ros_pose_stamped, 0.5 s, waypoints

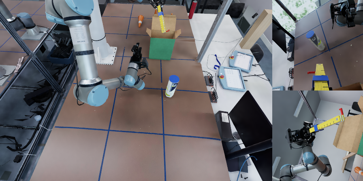R 382 -247 323, 16 96 25, 35 18 -92, 49. L 531 30 459, 27 -66 -70, -86 16 -49, 23. Camera 421 -1128 995, -4 57 -82, 100 7 0
right_pose: {position: {x: 0.3822, y: -0.2475, z: 0.3233}, orientation: {x: -0.611, y: -0.048, z: -0.189, w: 0.767}}
right_gripper: {position: 0.0491}
left_pose: {position: {x: 0.5307, y: 0.0297, z: 0.4590}, orientation: {x: 0.525, y: -0.757, z: 0.379, w: 0.083}}
left_gripper: {position: 0.0229}

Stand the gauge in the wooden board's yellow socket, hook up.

right_pose: {position: {x: 0.4774, y: -0.1659, z: 0.4184}, orientation: {x: -0.571, y: -0.242, z: -0.251, w: 0.743}}
right_gripper: {position: 0.0614}
left_pose: {position: {x: 0.4719, y: 0.0424, z: 0.4715}, orientation: {x: 0.343, y: -0.710, z: 0.579, w: 0.207}}
left_gripper: {position: 0.0002}
